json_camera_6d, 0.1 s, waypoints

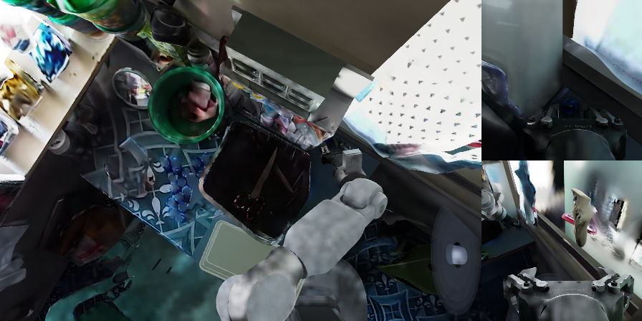R 737 302 631, -29 -72 64, 92 -38 -1, 102. L 278 -67 959, -2 -54 84, 99 -14 -6, 35. Camera 986, -7 -6 -100
{"right": {"position": [0.737, 0.302, 0.631], "rotation": [-0.250, -0.584, -0.772, 0.924, -0.383, -0.009], "gripper": 0.102}, "left": {"position": [0.278, -0.067, 0.959], "rotation": [-0.150, -0.830, -0.537, 0.989, -0.137, -0.064], "gripper": 0.035}}

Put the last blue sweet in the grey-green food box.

{"right": {"position": [0.737, 0.302, 0.631], "rotation": [-0.250, -0.584, -0.772, 0.924, -0.383, -0.009], "gripper": 0.102}, "left": {"position": [0.279, -0.067, 0.962], "rotation": [-0.147, -0.836, -0.529, 0.989, -0.138, -0.056], "gripper": 0.010}}
